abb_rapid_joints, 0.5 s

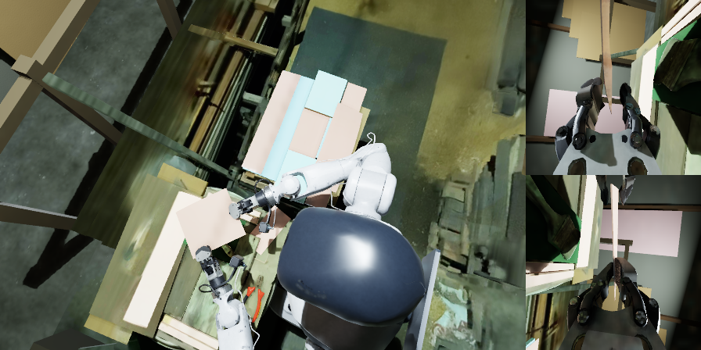R joints -97 -46 64 -117 -154 -1 -6, 379 -80 191, 70 69 -16, 10 12 99, 2. L joints 59 -43 -17 -94 128 33 -4, 426 80 166, 72 -69 1, -12 -13 -98, 29. Camera 214 18 1296, 9 -25 -96, -93 -36 0
T_ROB_R: MoveAbsJ [-97.4,-46.2,64.4,-117.1,-153.8,-1.1,-6.3], vmax, fine, tool0;
T_ROB_R: g_MoveTo 2.4;
T_ROB_L: MoveAbsJ [59.2,-43.3,-16.7,-93.6,127.8,33.2,-4.1], vmax, fine, tool0;
T_ROB_L: g_MoveTo 29.0;

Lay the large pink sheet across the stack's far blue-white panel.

T_ROB_R: MoveAbsJ [-103.1,-40.9,72.0,-117.2,-147.8,2.2,-5.0], vmax, fine, tool0;
T_ROB_R: g_MoveTo 0.0;
T_ROB_L: MoveAbsJ [61.7,-37.6,-16.6,-97.3,127.8,36.1,-3.8], vmax, fine, tool0;
T_ROB_L: g_MoveTo 30.0;
